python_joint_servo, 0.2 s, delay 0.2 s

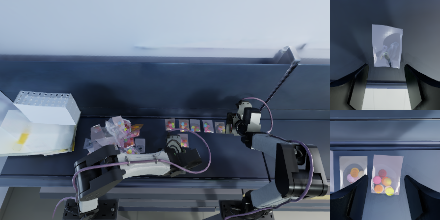R joints -1 92 37 13 -1 -1, 373 -317 29, 73 -1 -68, 0 -100 0, 60. L joints -69 108 68 -39 -26 -66, 173 -6 23, 47 1 -88, 0 -100 -1, 61. Camera -83 35 898, 53 -1 -85, 1 -100 2
right.servo_j([-0.023, 1.610, 0.641, 0.222, -0.013, -0.015])
right.gripper.move(0.060)
left.servo_j([-1.205, 1.891, 1.180, -0.677, -0.460, -1.157])
left.gripper.move(0.061)

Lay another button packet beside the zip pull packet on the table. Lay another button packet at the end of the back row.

right.servo_j([0.064, 1.459, 0.726, -0.021, 0.018, 0.015])
left.servo_j([-1.200, 1.846, 1.222, -0.769, -0.462, -1.168])
left.gripper.move(0.056)
